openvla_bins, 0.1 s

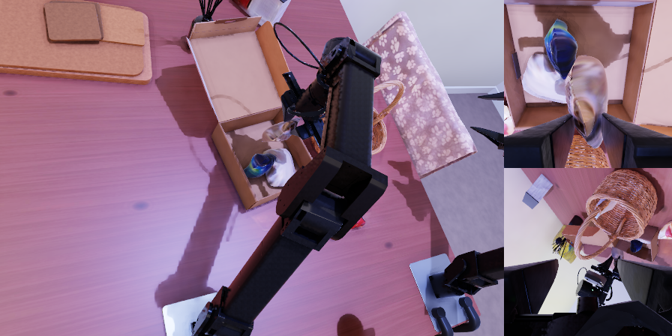R 513 -124 842, -93 -21 29, -20 98 8, 67. L 82 -90 802, -32 31 90, -42 -89 16, 26. Camera 743, 36 -41 -84

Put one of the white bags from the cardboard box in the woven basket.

128 128 128 128 128 128 192 135 128 127 138 129 118 0
